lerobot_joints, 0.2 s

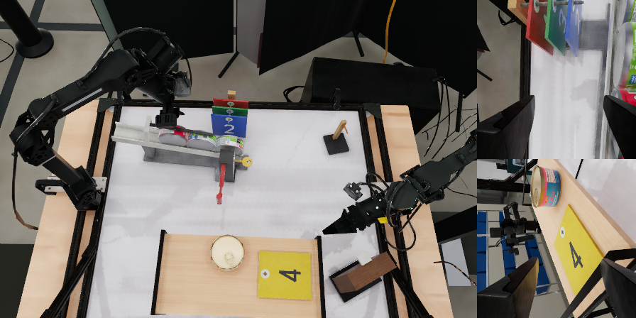R joints 31 35 29 -18 8 88, -121 -215 231, -36 85 -40, 24 -33 -91, 47. L joints 39 90 89 -64 4 40, 224 169 239, 21 -37 -91, -98 -2 -22, 50. Camera -303 12 1066, 40 -1 -92, 2 -100 1
{"right_j1.pos": 31.4, "right_j2.pos": 35.2, "right_j3.pos": 29.2, "right_j4.pos": -18.1, "right_j5.pos": 7.7, "right_j6.pos": 88.3, "right_grip.pos": 59, "left_j1.pos": 39.2, "left_j2.pos": 90.3, "left_j3.pos": 88.8, "left_j4.pos": -63.7, "left_j5.pos": 3.5, "left_j6.pos": 39.6, "left_grip.pos": 62}

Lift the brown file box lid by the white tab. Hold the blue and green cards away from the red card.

{"right_j1.pos": 36.0, "right_j2.pos": 32.4, "right_j3.pos": 28.9, "right_j4.pos": -22.0, "right_j5.pos": 12.5, "right_j6.pos": 90.7, "right_grip.pos": 57, "left_j1.pos": 38.0, "left_j2.pos": 93.9, "left_j3.pos": 92.1, "left_j4.pos": -64.4, "left_j5.pos": 3.0, "left_j6.pos": 38.8, "left_grip.pos": 62}
